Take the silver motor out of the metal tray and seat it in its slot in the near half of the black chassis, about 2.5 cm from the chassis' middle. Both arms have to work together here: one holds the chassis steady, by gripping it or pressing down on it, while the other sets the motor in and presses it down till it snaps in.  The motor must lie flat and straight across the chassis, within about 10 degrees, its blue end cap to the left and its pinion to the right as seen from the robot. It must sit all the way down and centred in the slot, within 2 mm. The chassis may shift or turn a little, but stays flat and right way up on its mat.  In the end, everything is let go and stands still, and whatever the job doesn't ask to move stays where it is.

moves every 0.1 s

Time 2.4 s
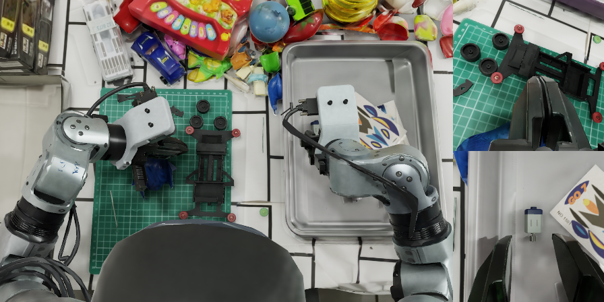C580 R539674287498589545600500505032e562637235 L488670279574567504523479405000e438641238

R499499501 L515506501500507501500
L516506502500508500500
L513506501500506500500
L510504502500505500500
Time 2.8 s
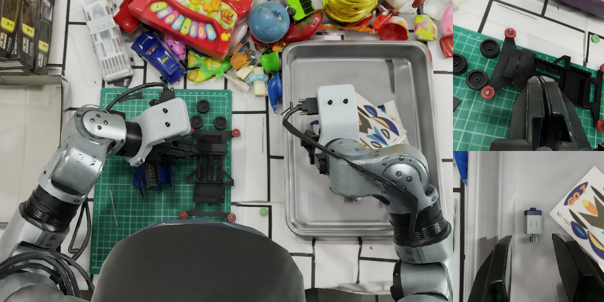C580 R539674287498589546600500505032e562637235 L493673279573568497517477404000e440641241

L509502502501505500500
L508500502501504500500
L508500502501504500500
L508500503501504500500
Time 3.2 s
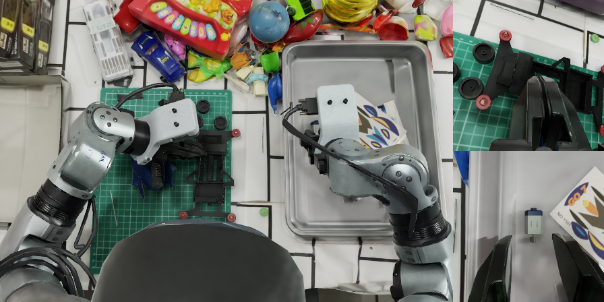C580 R538674287498589546600500505032e562637235 L495674278573568493513476404000e441642242

L508500503502504500500
L506499503502503500500
L504497503
L503496503
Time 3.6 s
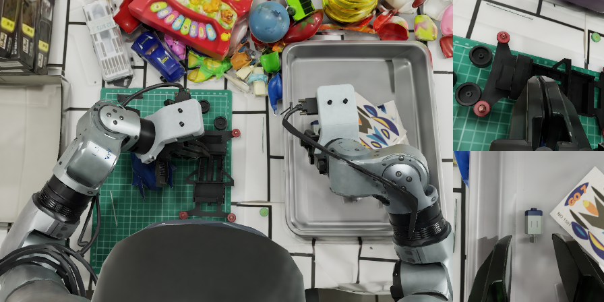C580 R538674287498589546600500505032e562637235 L496675278572569491511476404000e442642243

L503495503
L503495503
L503495503
L503496502
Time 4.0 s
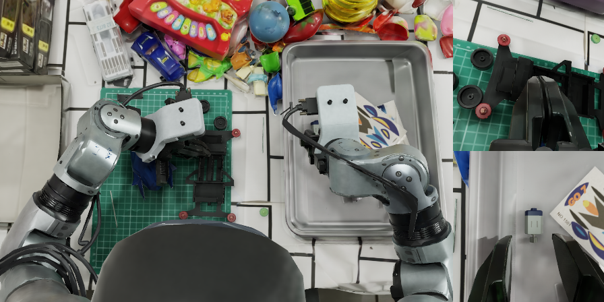C580 R538674287498589546600500505032e562637235 L496675279572569491510477403000e442642244

L502497502
L501499501
hold
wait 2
R501506504495500499500
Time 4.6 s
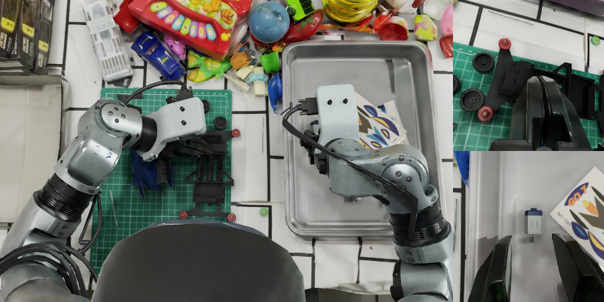C580 R538674288498589546600500505032e562637235 L496674279572568492510478403000e443642244

R501511508490501499500
R503514506488501499500
R502517500489501500500
R500515498491501500500
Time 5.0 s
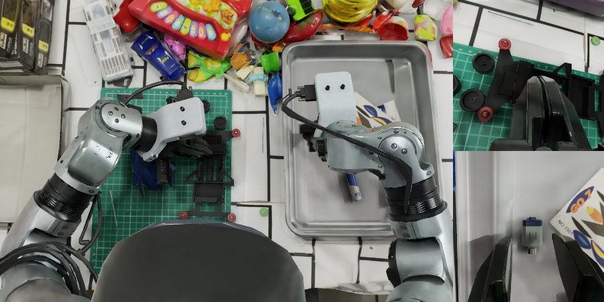C580 R539678290499593536600500504032e561635241 L497674279572568492510478403000e443642244

R501512499494501499500
R503510500495501499500
R502508500496500499500
R501507500
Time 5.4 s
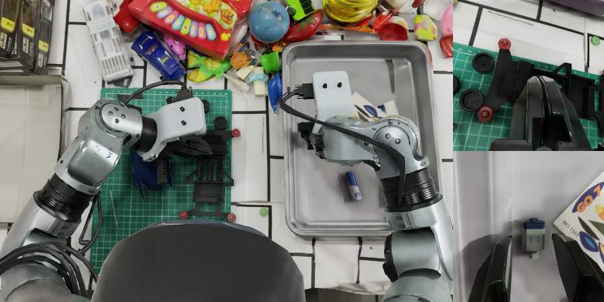C580 R539681290499595531600500503032e560635243 L497674279572568492510478403000e443642244

R501508499
R501508500
R502506500
R502503499
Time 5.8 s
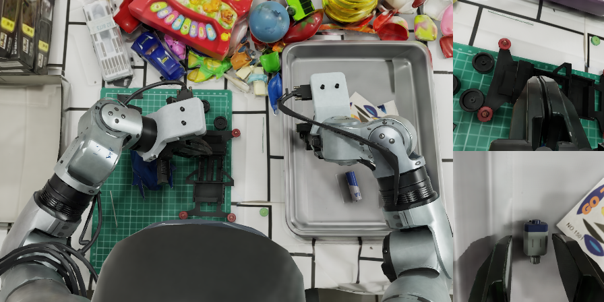C580 R539683290499595531600500504032e559635243 L496674279572568492510478403000e443642244

R502502499
R502502499
R502501499
R502501499
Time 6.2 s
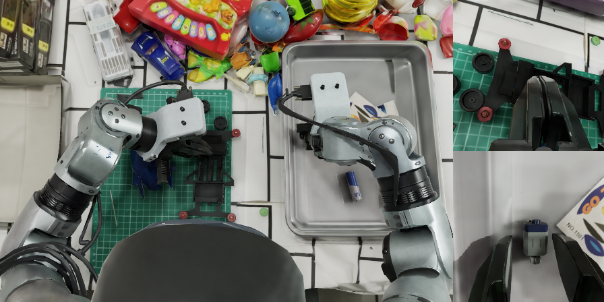C580 R539683290499595531600500504032e559635243 L496674279572568492510478403000e443642244

R501501499
hold
hold
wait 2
R500500500500500500468
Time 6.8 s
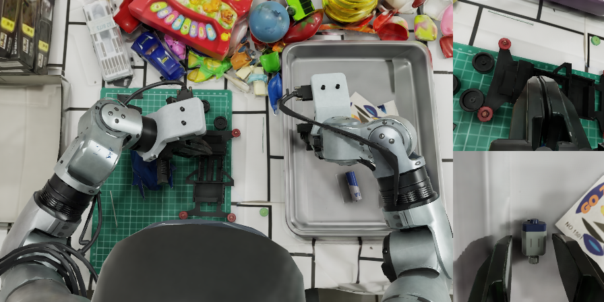C580 R539683290500595530600499504026e559635243 L496674279572568492510478403000e443642244

R500500500500500500468
R500500500500500500482
R500500500500500500482
R500500500500500500482
R500489500503493501490 L501506501
R500479500506486501490 L502513501
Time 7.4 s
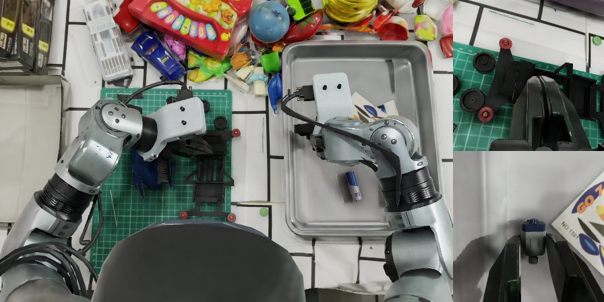C580 R540681290499595532600498507019e561634243 L497675279573568492510478403000e443642244

R497470499507479502490 L501515500
R493466499505477503490 L500512499
R487469495503476503490e517477507 L500509500
R479473490502476503490e514478508 L501508500
